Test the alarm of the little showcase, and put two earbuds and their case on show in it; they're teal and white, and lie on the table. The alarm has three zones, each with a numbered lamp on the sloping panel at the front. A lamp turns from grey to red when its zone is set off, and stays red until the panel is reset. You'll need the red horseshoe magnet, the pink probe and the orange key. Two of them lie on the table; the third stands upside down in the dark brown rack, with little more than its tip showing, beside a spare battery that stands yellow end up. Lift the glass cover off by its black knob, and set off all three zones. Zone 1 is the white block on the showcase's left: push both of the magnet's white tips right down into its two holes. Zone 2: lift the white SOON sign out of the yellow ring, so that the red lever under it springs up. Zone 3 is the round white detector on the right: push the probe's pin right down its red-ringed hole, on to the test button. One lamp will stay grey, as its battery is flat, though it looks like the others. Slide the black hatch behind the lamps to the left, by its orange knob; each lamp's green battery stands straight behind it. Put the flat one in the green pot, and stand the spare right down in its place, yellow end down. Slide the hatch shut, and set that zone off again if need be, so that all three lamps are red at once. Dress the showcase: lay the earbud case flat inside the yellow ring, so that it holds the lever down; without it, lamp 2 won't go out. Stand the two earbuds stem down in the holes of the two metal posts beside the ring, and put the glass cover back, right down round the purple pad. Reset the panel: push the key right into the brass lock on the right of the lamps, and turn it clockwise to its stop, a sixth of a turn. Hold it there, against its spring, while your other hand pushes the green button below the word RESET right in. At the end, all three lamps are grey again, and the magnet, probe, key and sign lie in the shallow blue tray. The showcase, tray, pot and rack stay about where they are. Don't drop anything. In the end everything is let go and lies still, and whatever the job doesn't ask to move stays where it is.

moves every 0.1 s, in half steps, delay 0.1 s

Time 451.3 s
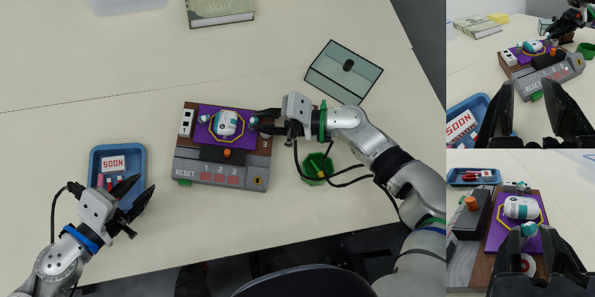C570 R517654322408534518515489598019e579624273 L471643288559525577579501439026e437598226

R502500500500500500521
R504498501
R510492500
R516486499
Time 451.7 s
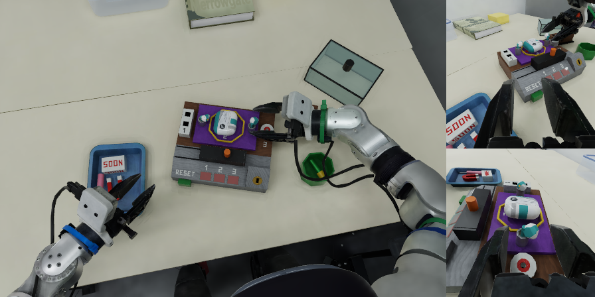C570 R518654322408535518515489598042e579623273 L471643288559525577579501439026e437598226

R525474497500502502500
R531466498499506504500
R554460515498528510500
R569460533496548518500
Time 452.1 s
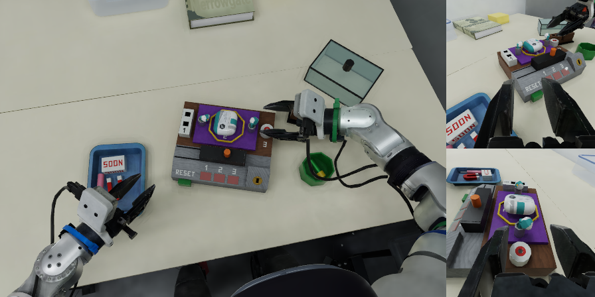C570 R524650322409535521518489598042e584621270 L471643288559525577579501439026e437598226

R591464552492568519500
R604468562490578518500
R614480569485586513500
R614490571482586509500
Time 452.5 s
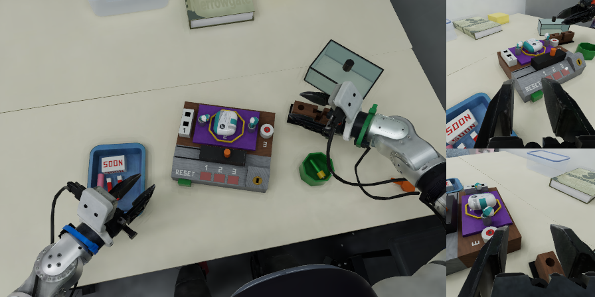C570 R541647329422531554556497583042e591617264 L471643288559525577579501439026e437598226

R616502573479586502500
R618512573478586496500
R612522572477582491500
R606522571480576488500e475518530
